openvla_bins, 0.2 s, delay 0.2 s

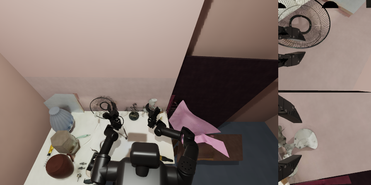R 144 135 1317, 6 -57 82, 91 36 19, 97. L -282 117 1210, -36 -58 73, 73 -66 -17, 35. Camera 1256, 2 -65 -76

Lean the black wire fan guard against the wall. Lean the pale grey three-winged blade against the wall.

128 128 128 128 128 128 229 128 128 128 128 128 128 85
